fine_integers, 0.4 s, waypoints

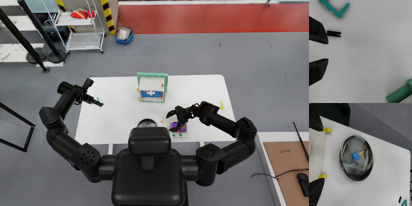R 363 -98 69, -13 74 -66, 99 16 -1, 88. L 522 396 76, 16 -39 -91, -52 -81 26, 31. Camera -122 -30 1256, 49 1 -87, 1 -100 -1
36316,-9803,6864,-15557,-18228,-6954,8821,52151,39594,7623,26781,-7180,3721,3116

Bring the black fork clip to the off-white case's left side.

36611,-14279,6165,-17221,-17858,-7168,8814,52061,43906,6342,28581,-9903,3832,3188
